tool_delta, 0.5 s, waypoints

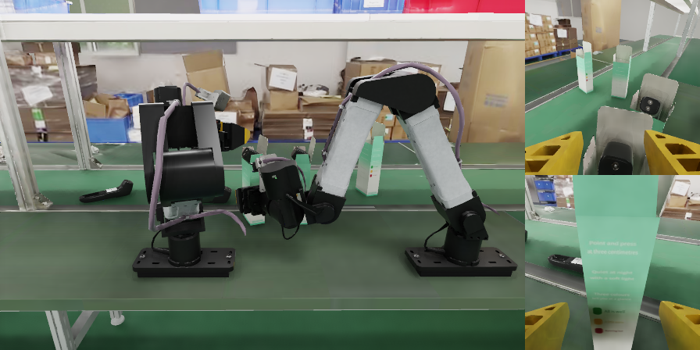R -10 321 756, -35 12 93, 93 -5 36, 70. L -53 184 787, 84 9 54, 54 -8 -84, 45. Camera 420, 0 35 94, 100 0 0

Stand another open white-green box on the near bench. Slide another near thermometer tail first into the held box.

R503510442499502506501 L515418481522471512513
